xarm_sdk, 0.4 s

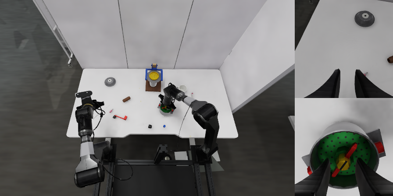R 304 -85 74, 0 0 -100, -72 -69 0, 32. L 239 371 245, 64 18 -75, 26 -97 -1, 18. Camera -151 46 1043, 47 0 -88, 2 -100 1
right.set_servo_cartesian([304.5, -84.7, 73.8, -180.0, 0.1, -46.1])
right.set_gripper_position(276)
left.set_servo_cartesian([239.2, 370.8, 245.4, -179.4, -41.6, 14.5])
left.set_gripper_position(158)

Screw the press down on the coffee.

right.set_servo_cartesian([303.6, -85.3, 77.9, -180.3, -0.1, 9.4])
right.set_gripper_position(284)
left.set_gripper_position(161)
